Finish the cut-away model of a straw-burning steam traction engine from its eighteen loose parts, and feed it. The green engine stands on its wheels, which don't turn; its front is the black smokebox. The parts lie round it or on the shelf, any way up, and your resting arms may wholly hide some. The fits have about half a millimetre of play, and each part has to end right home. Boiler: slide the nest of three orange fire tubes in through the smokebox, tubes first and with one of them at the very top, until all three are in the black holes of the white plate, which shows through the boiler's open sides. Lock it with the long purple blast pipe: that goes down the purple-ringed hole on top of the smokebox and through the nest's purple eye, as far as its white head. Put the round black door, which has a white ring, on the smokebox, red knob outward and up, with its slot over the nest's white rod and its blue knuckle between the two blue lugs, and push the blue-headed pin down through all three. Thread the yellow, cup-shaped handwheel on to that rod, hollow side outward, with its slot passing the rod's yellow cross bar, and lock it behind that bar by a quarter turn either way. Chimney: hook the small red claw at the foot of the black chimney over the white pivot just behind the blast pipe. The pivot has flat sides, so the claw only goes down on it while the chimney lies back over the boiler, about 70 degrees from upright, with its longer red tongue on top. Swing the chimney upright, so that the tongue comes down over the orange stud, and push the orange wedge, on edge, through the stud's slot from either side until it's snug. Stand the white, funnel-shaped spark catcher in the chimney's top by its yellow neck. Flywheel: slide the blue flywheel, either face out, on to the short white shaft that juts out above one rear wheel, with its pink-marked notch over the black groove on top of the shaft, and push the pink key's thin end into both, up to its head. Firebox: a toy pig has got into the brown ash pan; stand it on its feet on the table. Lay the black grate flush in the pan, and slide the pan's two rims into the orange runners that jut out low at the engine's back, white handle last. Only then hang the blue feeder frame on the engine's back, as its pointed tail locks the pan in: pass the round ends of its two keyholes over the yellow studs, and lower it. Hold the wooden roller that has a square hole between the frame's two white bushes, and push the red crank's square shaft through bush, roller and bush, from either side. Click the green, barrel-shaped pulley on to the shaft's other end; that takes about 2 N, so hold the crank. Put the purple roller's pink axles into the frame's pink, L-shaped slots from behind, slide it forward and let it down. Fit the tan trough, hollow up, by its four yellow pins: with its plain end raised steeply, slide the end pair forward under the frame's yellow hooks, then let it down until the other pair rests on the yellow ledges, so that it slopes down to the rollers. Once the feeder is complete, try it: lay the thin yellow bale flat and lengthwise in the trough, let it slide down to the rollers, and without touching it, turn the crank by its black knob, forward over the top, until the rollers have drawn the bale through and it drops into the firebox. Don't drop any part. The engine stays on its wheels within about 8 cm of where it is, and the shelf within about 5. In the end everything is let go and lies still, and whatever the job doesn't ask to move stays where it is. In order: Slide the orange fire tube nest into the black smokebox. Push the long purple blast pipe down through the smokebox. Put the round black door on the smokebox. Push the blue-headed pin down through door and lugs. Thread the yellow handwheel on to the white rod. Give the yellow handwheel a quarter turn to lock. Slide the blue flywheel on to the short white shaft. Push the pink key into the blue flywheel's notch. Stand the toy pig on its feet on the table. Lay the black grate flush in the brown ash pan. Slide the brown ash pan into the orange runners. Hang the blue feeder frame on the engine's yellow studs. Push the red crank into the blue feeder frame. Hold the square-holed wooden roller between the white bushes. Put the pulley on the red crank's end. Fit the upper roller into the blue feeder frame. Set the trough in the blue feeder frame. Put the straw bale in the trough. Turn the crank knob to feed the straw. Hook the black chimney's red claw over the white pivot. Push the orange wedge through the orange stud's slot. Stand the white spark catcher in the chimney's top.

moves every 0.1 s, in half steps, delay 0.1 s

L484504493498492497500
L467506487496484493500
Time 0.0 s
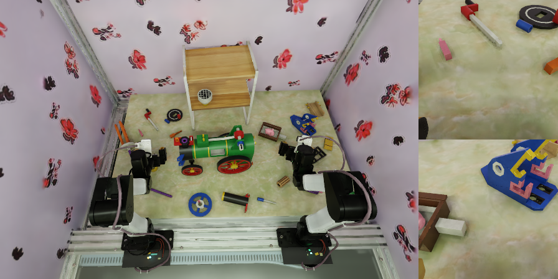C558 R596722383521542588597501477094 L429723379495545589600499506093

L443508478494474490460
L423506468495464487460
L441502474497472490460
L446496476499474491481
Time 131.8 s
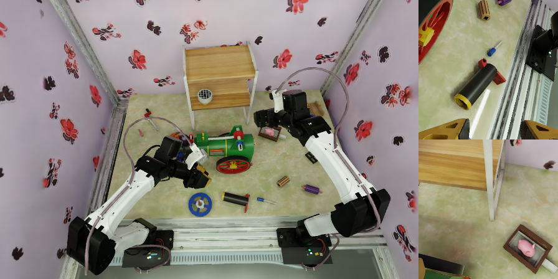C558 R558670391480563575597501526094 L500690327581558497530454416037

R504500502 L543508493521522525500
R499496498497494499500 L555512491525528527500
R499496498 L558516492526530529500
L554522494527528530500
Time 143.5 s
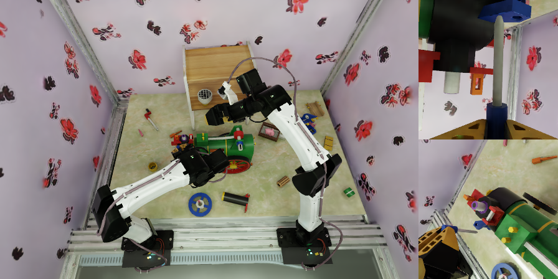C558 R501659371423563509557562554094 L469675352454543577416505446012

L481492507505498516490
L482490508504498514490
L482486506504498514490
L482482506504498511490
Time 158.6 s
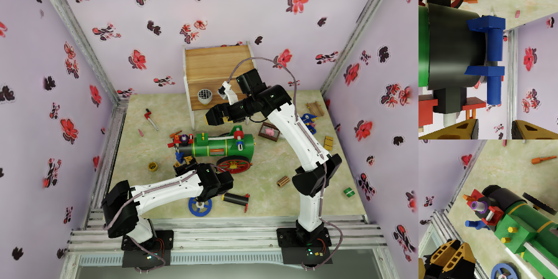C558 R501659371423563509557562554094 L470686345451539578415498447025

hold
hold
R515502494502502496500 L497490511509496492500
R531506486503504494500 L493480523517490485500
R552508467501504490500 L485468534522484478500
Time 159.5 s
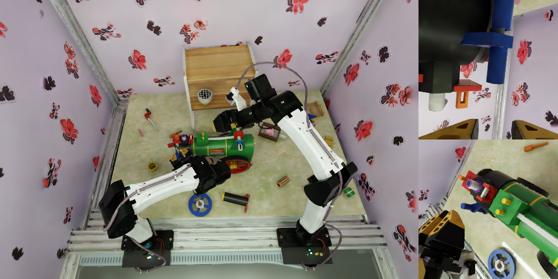C558 R510658363426566512561558553094 L466679351446534577421511440025

R574530452498504480500 L481460539532478467500
R579540456500506477500 L478454541535476465540
R580546458504508475500 L472448542539476463540
R569544467503506477500 L477458537535480468521
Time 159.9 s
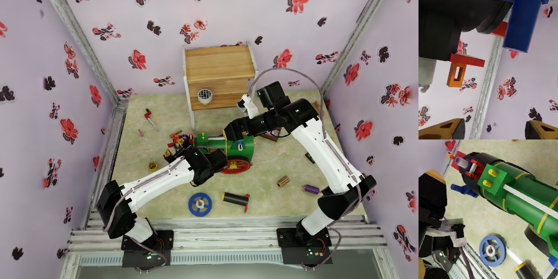C558 R521662355432572515567553552094 L462673356441531575430526434064

R558558480505506476500 L472452535537478469500
R548576490504506475500 L468446537541476467500
R537574497503506477500 L475456533536480470500
R523574500499504479500 L472456531537480471500
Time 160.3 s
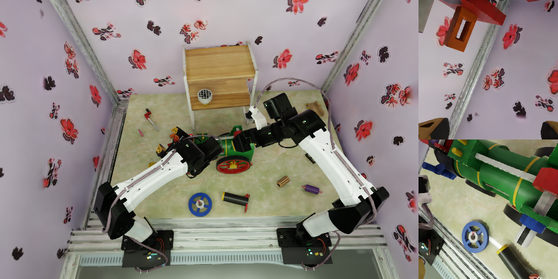C558 R528671351440579516574546549094 L456667360436527572440541431064

R513574502499500482500 L472454528537480471500
R510578497496498481500 L471450529538480470500
R508556498496498486500 L457440530545474469500
R503528498502496492500 L452436528548472467500
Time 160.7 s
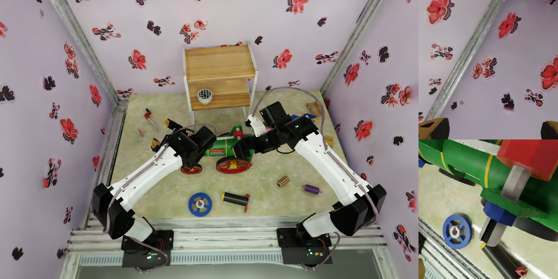C558 R530681351446583515578542546094 L451661363431525568450552431064

R500514500501496495500 L445428528552470467500
R501516497501496495500 L441426526556470465500
R501516495499496494500 L439428522557470467500
R503516494499496494500 L437424519560470467500
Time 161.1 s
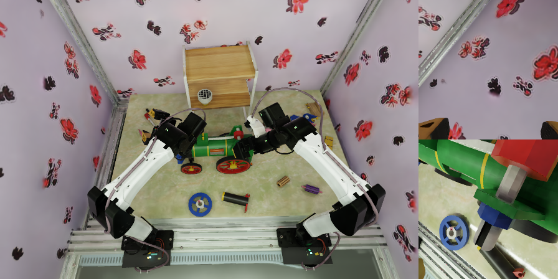C558 R530681352446583516578541547094 L441651366424521561466569435064

R504514495500496496500 L458442515549478473500
R504512495 L458442511550478475500
R502508496 L452438510552478474500
L459448510545482478500
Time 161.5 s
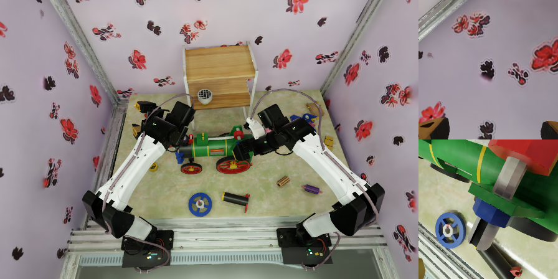C558 R530683351448584515578540548094 L433643366419517555479580444064

L453442507550478478500
L449438504553478476500
L459446505548482479500
L454446504551480479500
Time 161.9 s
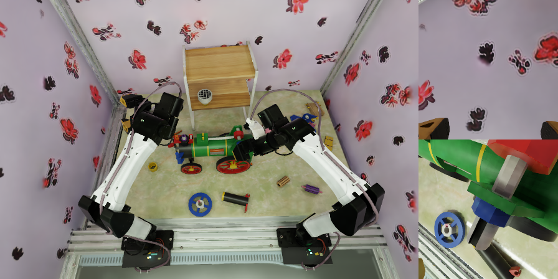C558 R530683351448584515578540548094 L424635366414515548490589456064

L452442501554478477500
L460446503551482479500
L452442498553480480500
L452454501550480482500
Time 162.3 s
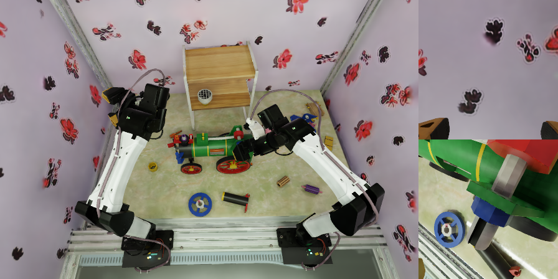C558 R530683351448584515578540548094 L418628363410512543499595470064

L461462504545484483500
L456450500553482483500
L454448501554482482500
L463460508549486485500
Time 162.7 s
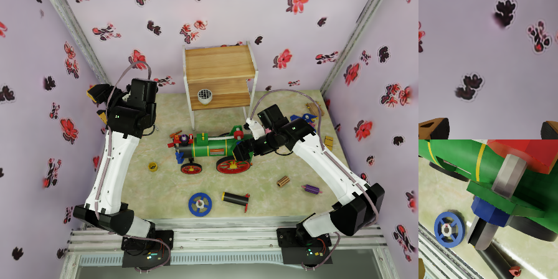C558 R530683351448584515578540548094 L410621360407511535506599484064

L461460509549486485500
L468470512546490487500
L464464510547488486500
L474472515543492486500
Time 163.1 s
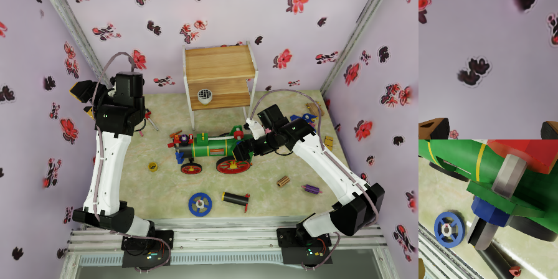C558 R530683351448584515578540548094 L403615357404509528509600499064

L479476519540496488500
L483488522533498490500
L482492525529498490500
L483488526533500490500
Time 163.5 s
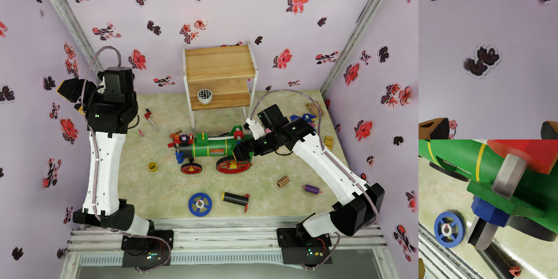C558 R530683351448584515578540548094 L400612355403509524511599509064

L486486527533502490500
L487490529532502491500
L487488529533504490500
L487486529533504490500
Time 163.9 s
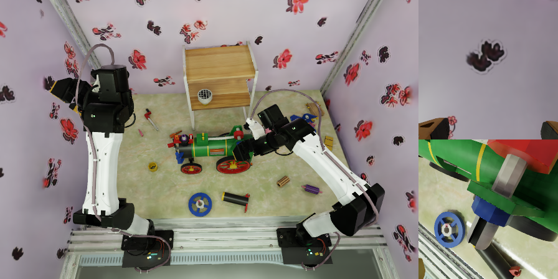C558 R530683351448584515578540548094 L398610353403508522512598514064

L491490533530504492500
L495494535527506491500
L497500539524506493500
L497500539522506494500
